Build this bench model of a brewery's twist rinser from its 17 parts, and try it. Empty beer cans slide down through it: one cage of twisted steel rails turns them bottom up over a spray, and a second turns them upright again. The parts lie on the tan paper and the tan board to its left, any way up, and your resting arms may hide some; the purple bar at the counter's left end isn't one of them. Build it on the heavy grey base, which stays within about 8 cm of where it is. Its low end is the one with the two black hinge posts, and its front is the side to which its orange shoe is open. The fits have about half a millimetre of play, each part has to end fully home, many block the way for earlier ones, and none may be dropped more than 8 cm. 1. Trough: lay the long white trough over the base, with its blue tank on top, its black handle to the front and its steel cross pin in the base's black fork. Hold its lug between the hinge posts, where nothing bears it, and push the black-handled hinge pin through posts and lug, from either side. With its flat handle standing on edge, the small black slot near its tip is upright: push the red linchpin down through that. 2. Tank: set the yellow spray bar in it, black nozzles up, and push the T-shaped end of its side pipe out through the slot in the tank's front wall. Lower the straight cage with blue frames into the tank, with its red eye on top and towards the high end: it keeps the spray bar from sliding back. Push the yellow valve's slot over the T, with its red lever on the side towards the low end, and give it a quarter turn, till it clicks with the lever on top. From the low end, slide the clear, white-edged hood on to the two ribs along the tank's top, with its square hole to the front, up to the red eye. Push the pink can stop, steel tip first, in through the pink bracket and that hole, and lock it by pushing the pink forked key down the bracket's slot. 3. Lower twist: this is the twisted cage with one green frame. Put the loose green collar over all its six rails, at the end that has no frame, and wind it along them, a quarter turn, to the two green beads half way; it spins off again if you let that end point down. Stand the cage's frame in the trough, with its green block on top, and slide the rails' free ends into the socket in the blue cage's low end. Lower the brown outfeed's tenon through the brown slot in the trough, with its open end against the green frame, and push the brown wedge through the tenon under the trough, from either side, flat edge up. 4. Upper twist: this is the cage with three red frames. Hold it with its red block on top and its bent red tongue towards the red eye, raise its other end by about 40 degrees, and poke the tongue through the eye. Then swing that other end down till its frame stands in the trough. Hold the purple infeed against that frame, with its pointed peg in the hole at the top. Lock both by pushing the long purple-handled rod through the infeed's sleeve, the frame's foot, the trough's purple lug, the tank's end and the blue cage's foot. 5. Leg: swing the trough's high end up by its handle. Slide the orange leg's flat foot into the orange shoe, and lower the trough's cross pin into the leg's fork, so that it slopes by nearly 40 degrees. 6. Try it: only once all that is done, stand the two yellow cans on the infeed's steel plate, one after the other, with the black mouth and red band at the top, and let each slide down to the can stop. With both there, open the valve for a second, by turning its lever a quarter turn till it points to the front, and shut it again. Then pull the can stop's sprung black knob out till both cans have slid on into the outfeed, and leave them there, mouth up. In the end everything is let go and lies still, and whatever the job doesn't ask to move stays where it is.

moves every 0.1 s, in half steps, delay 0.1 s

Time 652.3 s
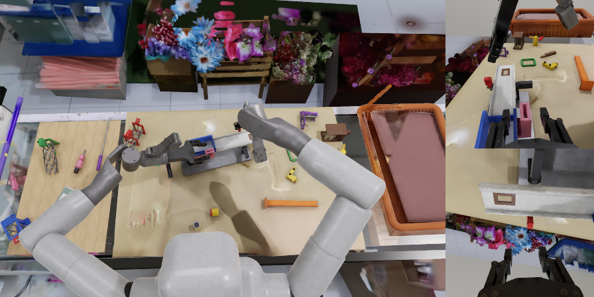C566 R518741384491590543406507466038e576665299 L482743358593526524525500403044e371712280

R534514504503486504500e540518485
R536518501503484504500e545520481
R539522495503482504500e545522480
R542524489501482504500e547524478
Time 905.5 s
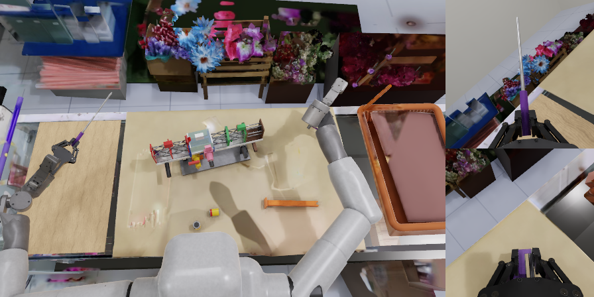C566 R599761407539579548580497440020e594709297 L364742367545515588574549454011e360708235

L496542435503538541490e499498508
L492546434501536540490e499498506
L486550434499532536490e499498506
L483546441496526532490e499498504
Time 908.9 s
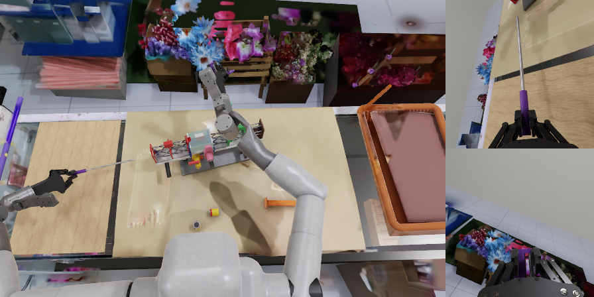C566 R484709427477500597589461522020e562721313 L361758343566543562517571432011e360708237

R337430415532464488490e449518504
R351434406532466488490e451516502
R365438402530470488490e454514500
R379440402530474490490e456514498
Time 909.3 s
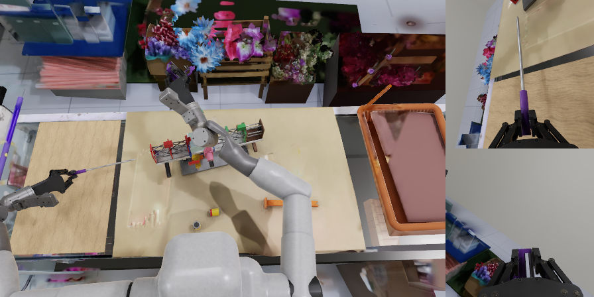C566 R451694409452481586577445531020e552724313 L361758343566543562517571432011e360708237

R391444404528476489490e458512499
R405452407525478491490e462512497
R420456413523480493490e466510496
R433464421521484493490e470510496
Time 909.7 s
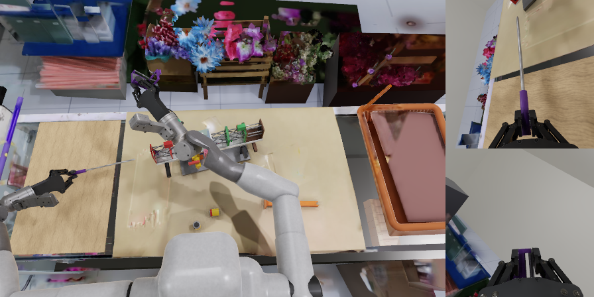C566 R429682389437470571567432531020e543726313 L361758343566543562517571432011e360708237

R446468431519488494490e472508494
R455474440515490496490e476508495
R466478453512492498490e482506496
R478484467508494499490e488504497
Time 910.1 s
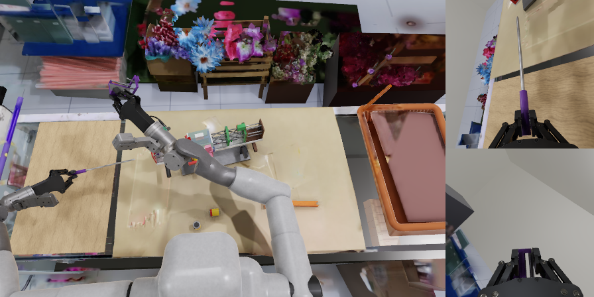C566 R418676375429464561561425526020e538727312 L361758343566543562517571432011e360708237

R488492480e494504497
R497496494e498502500
hold
hold
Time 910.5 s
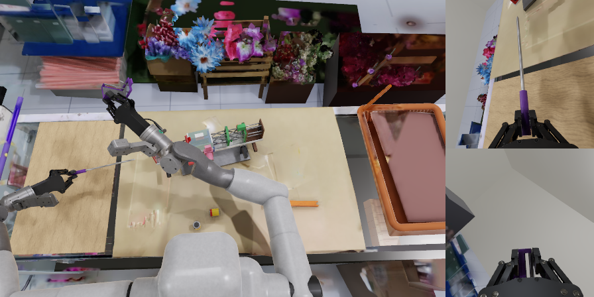C566 R416674372428463558560424526020e536728312 L361758343566543562517571432011e360708237

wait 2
R496524498503500492490e506504499
R487582490509504477490e517514496
R479660477515510460490e527530491
R479722461519510446490e534542484
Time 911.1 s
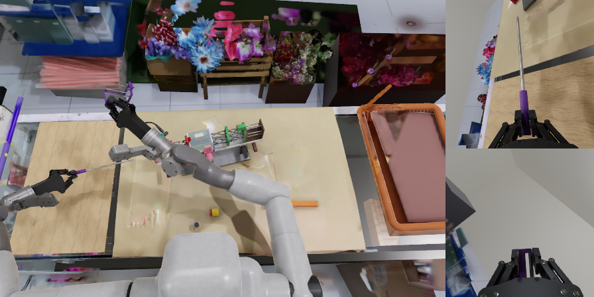C566 R414685370426467559552417520020e539730311 L361758343566543562517571432011e360708237

R489754440520506440490e541546479
R505754426519502442490e543546477
R515728415518498450490e539542475
R520680422513496461490e531532478
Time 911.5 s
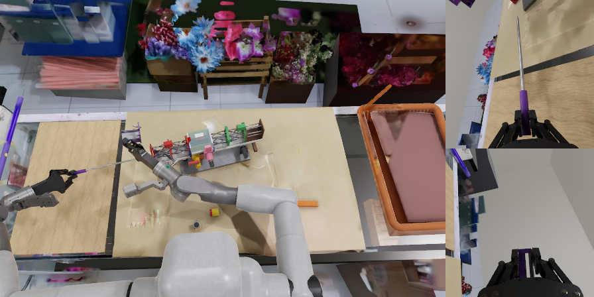C566 R414733359420489559515401502020e546738308 L361758343566543562517571432011e360708237

R515612445507496477490e520520486
R507544475503498492490e507508495
R501508492
hold
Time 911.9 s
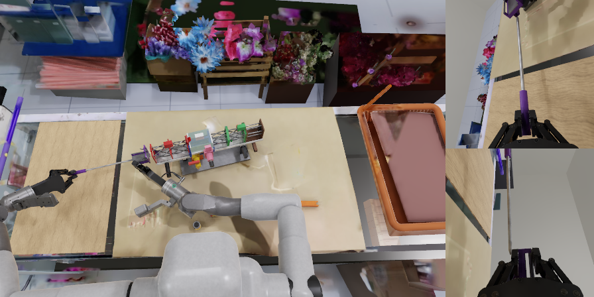C566 R416752350418498557501400498020e550742305 L361758343566543562517571432011e360708237

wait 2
R502500500
R506500501
R508500501
R506500501
R506500501
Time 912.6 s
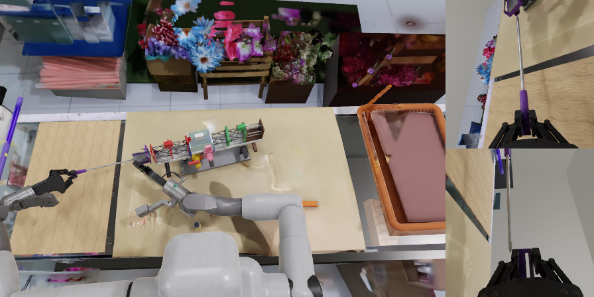C566 R417752350418498557501400498020e551742305 L361758343566543562517571432011e360708237

R506500501
R506498501
R504498501498500502490
R506498501
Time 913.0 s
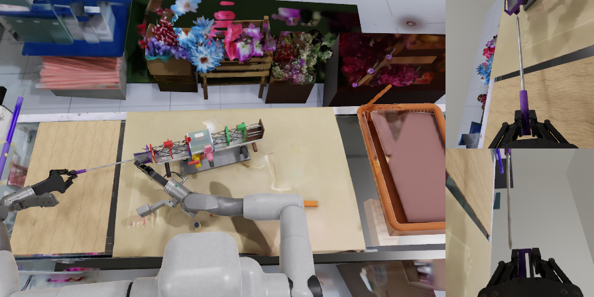C566 R418752350418498557501400498020e552742305 L361758343566543562517571432011e360708237

R506498501
R506500501
R506500501
R508500503
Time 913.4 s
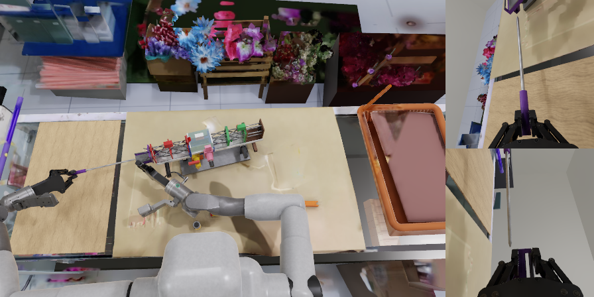C566 R419752350418498557501400498020e553742305 L361758343566543562517571432011e360708237

R508498503
R508498503
R504500502
hold
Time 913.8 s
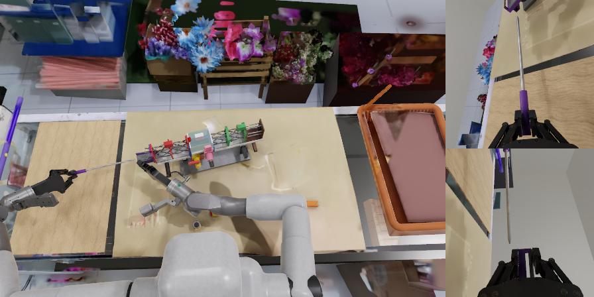C566 R420752350418498557502400498020e554741305 L361758343566543562517571432011e360708237

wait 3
L502500502
L506500503
L508502501
L506498503
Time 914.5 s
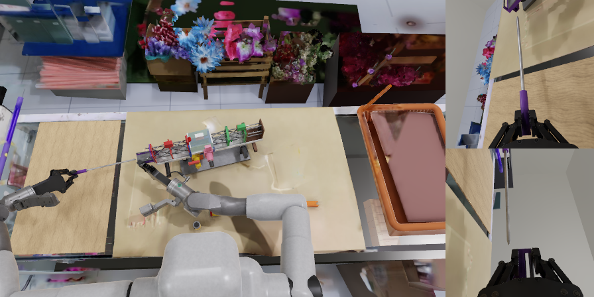C566 R420752350418498557502400498020e554741305 L362759343566543562517571432011e360708237

L505496505
L505496505
L506496503
L506496503
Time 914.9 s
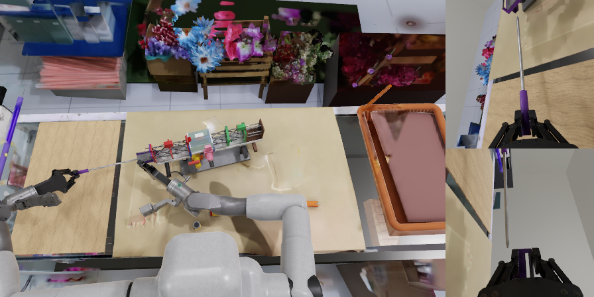C566 R420752350418498557502400498020e554741305 L363759343566543562517571432011e360708237

L505494505
L505494505
L505496505
L506496503
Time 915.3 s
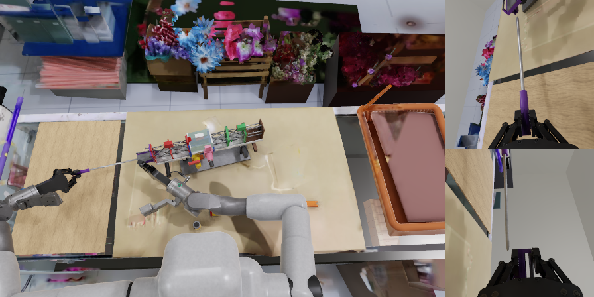C566 R420752350418498557502400498020e554741305 L364759343566543562517571432011e360708236

L508496503
L507494505
L505494505
L505496505
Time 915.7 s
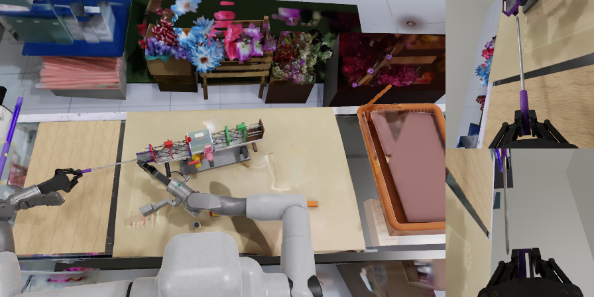C566 R420752350418498557502400498020e554741305 L365759344566543562517571432011e360709235

L505496505
L506496503
L506494503
L505494505
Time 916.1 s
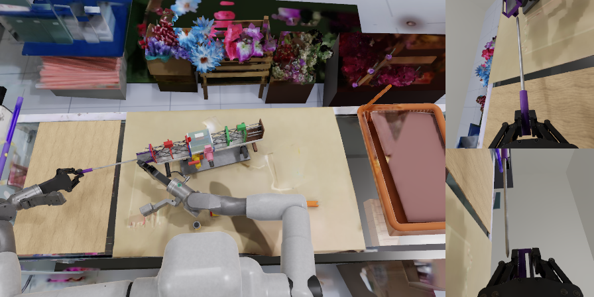C566 R420752350418498557502400498020e554741305 L366759344566543562517571432011e360709235

L507494505
L506496503
L504496502
L503496504
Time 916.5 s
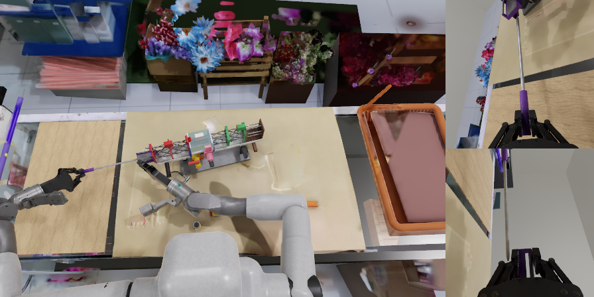C566 R420752350418498557502400498020e554741305 L368759344566543562517571432011e360709235

L505496505
L504496502
L504494502
L505494505
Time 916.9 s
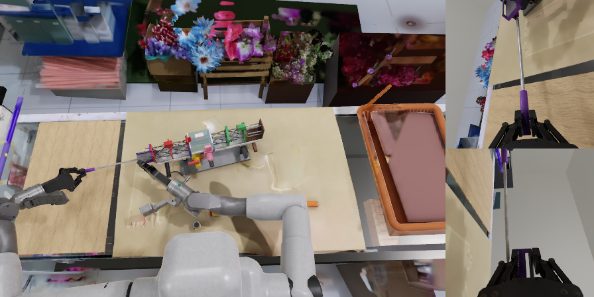C566 R420752350418498557502400498020e554741305 L369759344566543562517571432011e360709234

L507496505e500490498
L504496502
L506502501
L506500503
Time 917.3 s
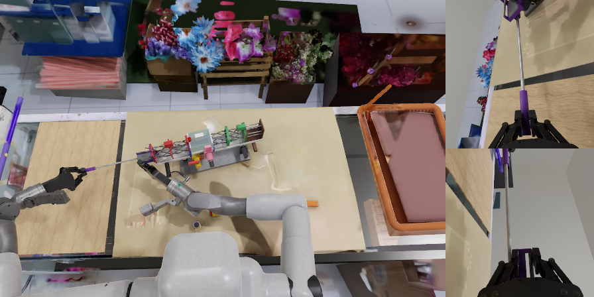C566 R421752351418498557502400498020e555741305 L369759345566543562518571432011e360708234

L508498503
L506498501
L506498501
L508498501
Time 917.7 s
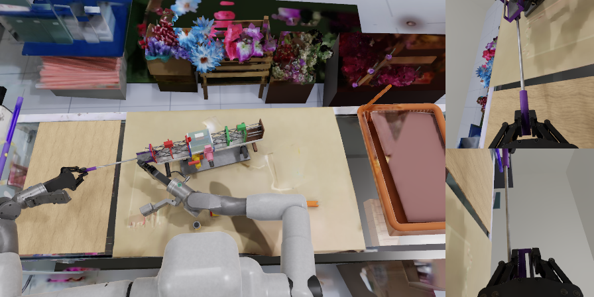C566 R421752351418498557502400498020e555741305 L370759345565543562518571432012e360708234

L510498503
L510498503
L508498501
L508498501
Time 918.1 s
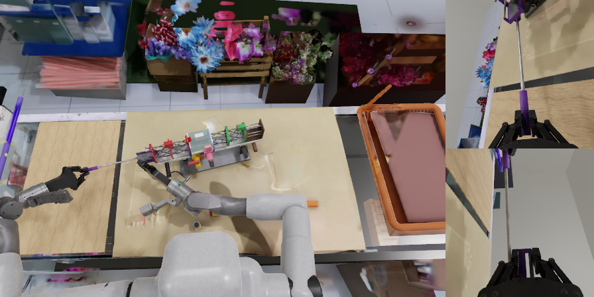C566 R421752351418498557502400498020e555741305 L371759346566543562518571432011e360708234

L508498501
L508498503
L508498503
L508498503
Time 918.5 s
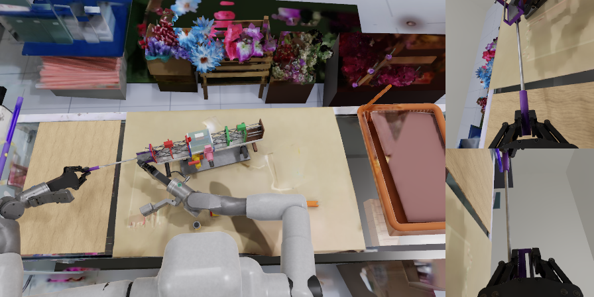C566 R421752351418498557502400498020e555741305 L373759346566543562518571432011e360709233

L508498503
L508498501
L508498501
L508498503
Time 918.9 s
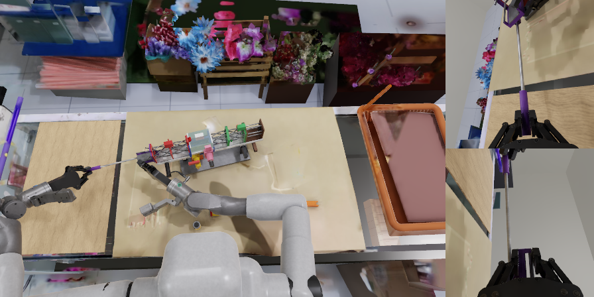C566 R421752351418498557502400498020e555741305 L374759346566543562518571432011e360709233

L508498503
L508498503
L508498503
L508498501
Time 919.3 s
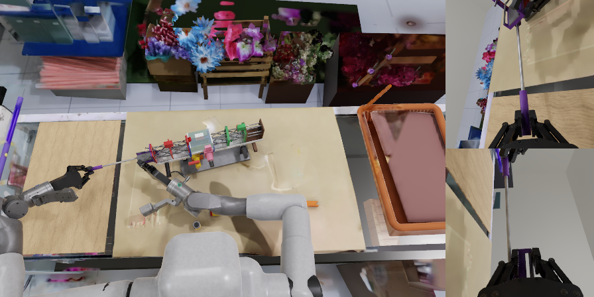C566 R421752351418498557502400498020e555741305 L375759347566543562518571432011e360709233

L508498501
L508498503
L508498503
L506498503
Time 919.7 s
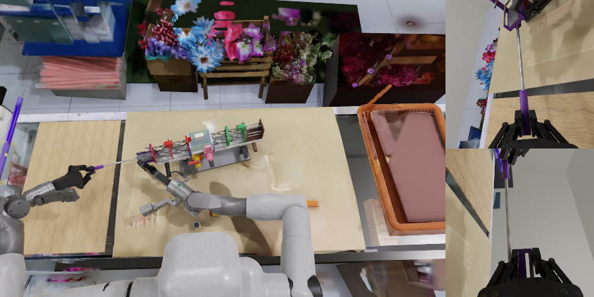C566 R421752351418498557502400498020e555741305 L377759347566543562518571432011e360709233

L506498501
L506498501
L506498503
L506498503
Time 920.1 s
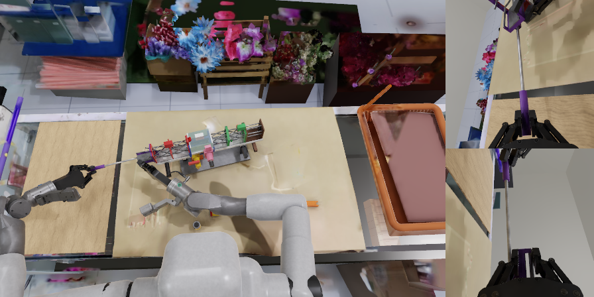C566 R421752351418498557502400498020e555741305 L378759347566543562518571432011e360709233

L506498503
L508498503
L508498503
L506498501
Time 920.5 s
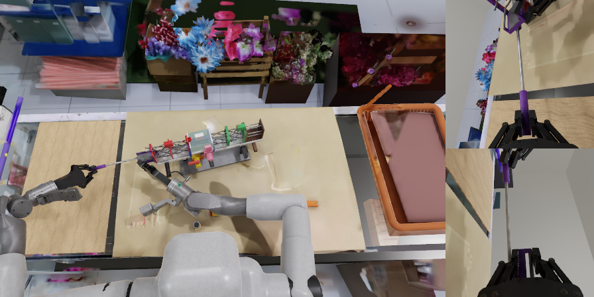C566 R421752351418498557502400498020e555741305 L379759347566543562518571432011e360709233

L506498501
L506498503
L508498503
L506498503
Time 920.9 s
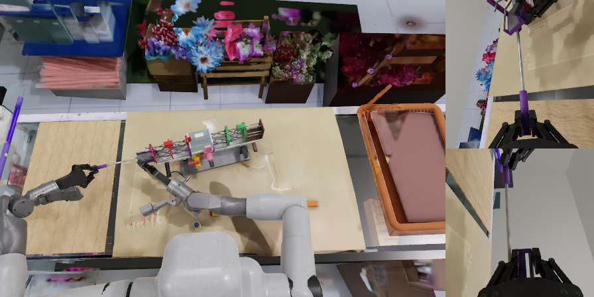C566 R421752351418498557502400498020e555741305 L380759348566543562518571432011e360709232

L506498501
L506498503
L508498503
L506498503
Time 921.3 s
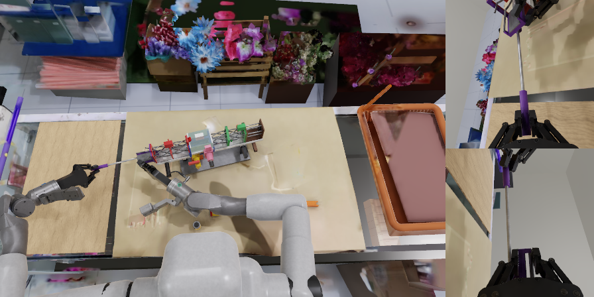C566 R421752351418498557502400498020e555741305 L380759348566543562518571432011e360709232

L506498501
L508498501
L508498501
L508498503
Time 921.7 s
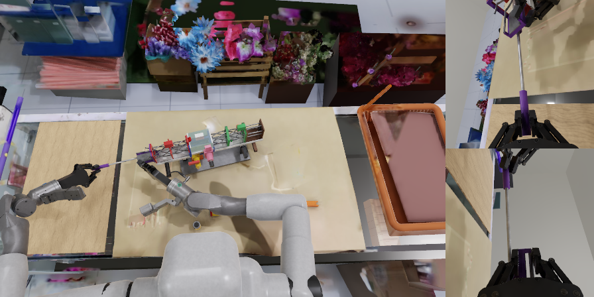C566 R421752351418498557502400498020e555741305 L381759348565543562518571432011e360709232

L508498503
L508498503
L506498501
L504498501
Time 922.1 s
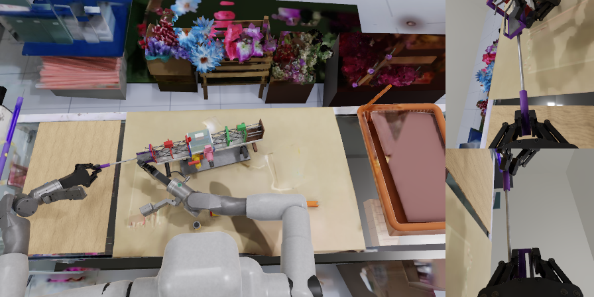C566 R421752351418498557502400498020e555741305 L382759348565543562518571432011e360709232

L504498501
L504498501
L504498501
L504498501
L504498501
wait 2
L510498501
L518498504
L520500505
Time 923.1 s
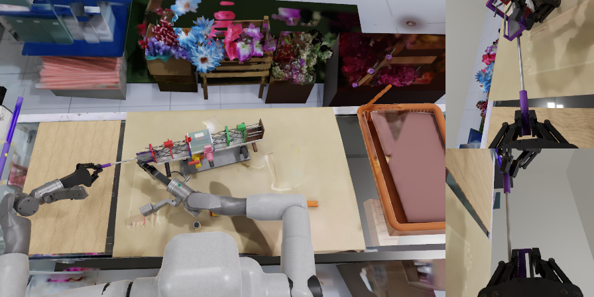C566 R421752351418498557502400498020e555741305 L384759349566543562517571432011e360709232

L517500506
L517500506
L518500504
L518502504
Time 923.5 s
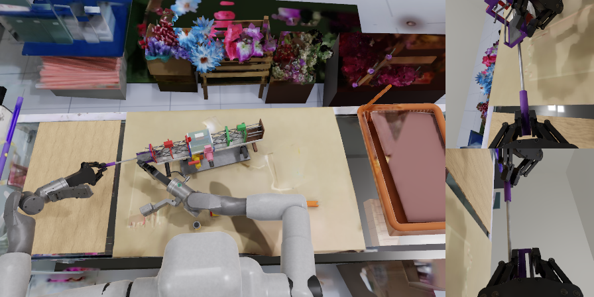C566 R421752351418498557502400498020e555741305 L388758350566543562517571432011e360709232

L518502504
L516502504
L518502504
L520502505
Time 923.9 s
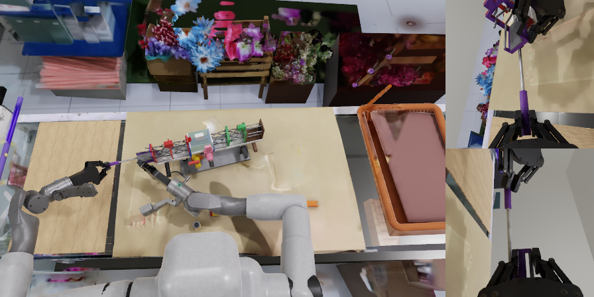C566 R421752351418498557502400498020e555741305 L391758351566543562517572432011e360709232

L520502505
L518502504
L518502504
L520502505
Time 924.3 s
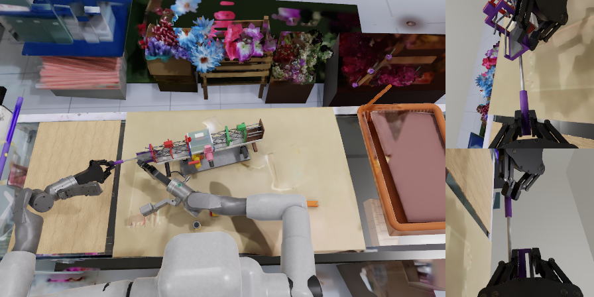C566 R421752351418498557502400498020e555741305 L395758352566543562517572432011e360709233

L520502505
L520502505
L518502504
L518502504
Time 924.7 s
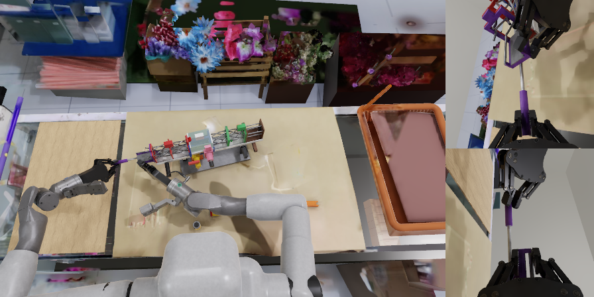C566 R421752351418498557502400498020e555741305 L399758353566543562517572432012e360709233

L518502504
L518502504
L520502505
L520502505500502498490
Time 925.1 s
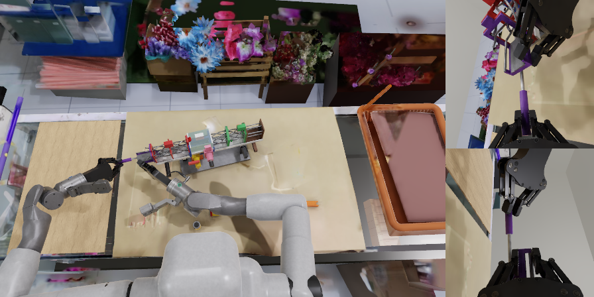C566 R421752351418498557502400498020e555741305 L402758354566543562517572432012e360708234

L520502505
L518502504
L518502504
L516502504
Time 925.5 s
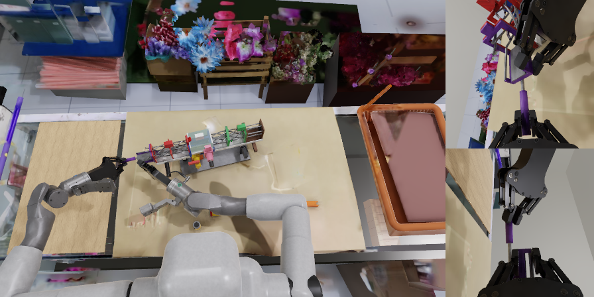C566 R421752351418498557502400498020e555741305 L406758355566542562517572432012e360708236

L512502502
L510502501
L510502501
L510502501
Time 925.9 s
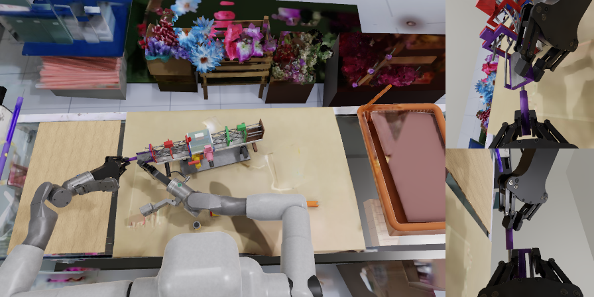C566 R421752351418498557502400498020e555741305 L408758355566542562517572432012e360707237

L510502501
L508502501
L506502501
L508502501
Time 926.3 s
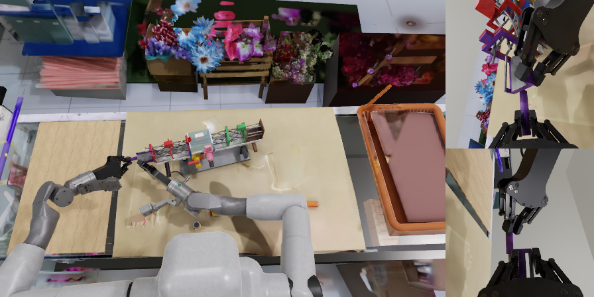C566 R421752351418498557502400498020e555741305 L410758356566542562517572432012e360707237

L508502501
L506502501
L506502501
L508502501
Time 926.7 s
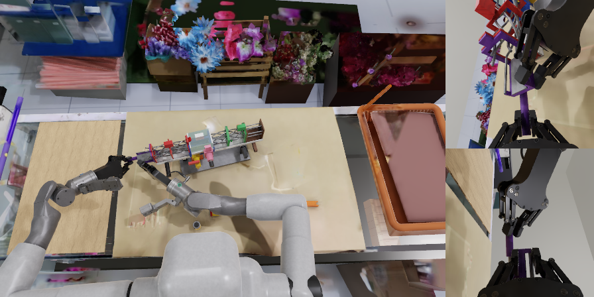C566 R421752351418498557502400498020e555741305 L411758356566542562517572432012e360707238

L506502501
L506502501
L508502501
L508502501
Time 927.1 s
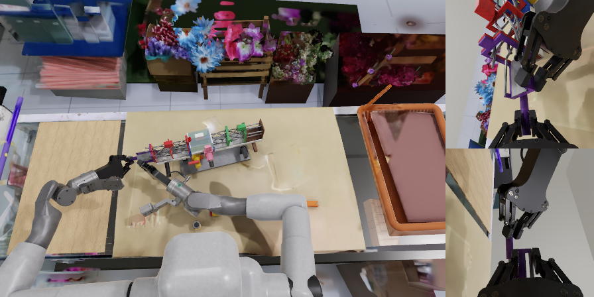C566 R421752351418498557502400498020e555741305 L412758356566542562517572432012e360707238

L506500501
L506500501
L506502501
L508502501
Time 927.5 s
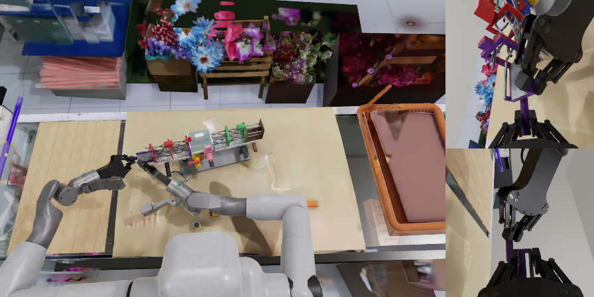C566 R421752351418498557502400498020e555741305 L413758357566542562517572432011e360707238

L506500501
hold
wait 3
L502500500500500500520
L502502500500500500520
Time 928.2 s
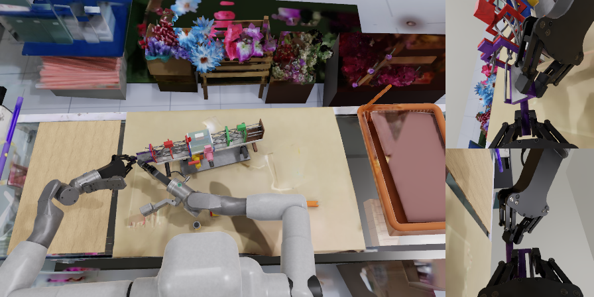C566 R421752351418498557502400498020e555741305 L414758357566542562517572432013e360707239

L500502500500500500516
L494502501
L494502501
L494502501
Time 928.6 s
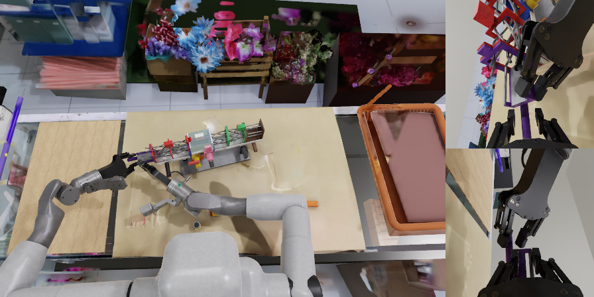C566 R421752351418498557502400498020e555741305 L414758357567542561517572432030e360707238

L494502501
L481476492
L468450480
L477456491
L492482503
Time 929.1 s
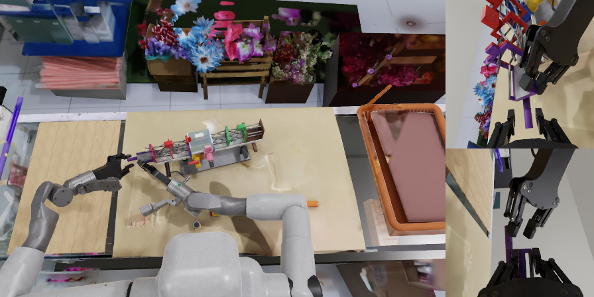C566 R421752351418498557502400498020e555741305 L411753354567543561517571432030e360708235

hold
hold
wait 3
R500500500500500500520
R500500500500500500520
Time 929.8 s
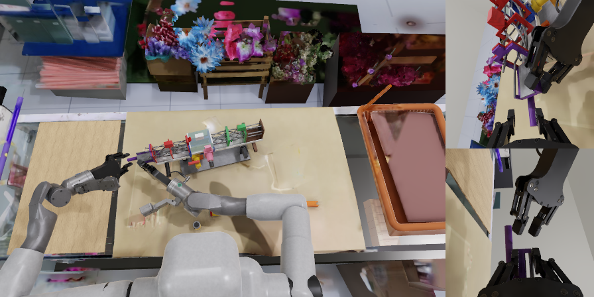C566 R421752351418498557502400499021e555741305 L411752354567542561517571432030e360709234

R500498500502500500516
hold
hold
R500496500
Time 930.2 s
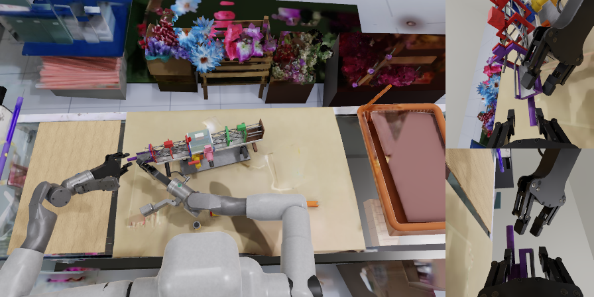C566 R421753350418498557501400498039e555741305 L411752354567542562517572432030e360709234

R500496500
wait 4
R511500493e512500498
R537504477e538504489
R564508458e567506478
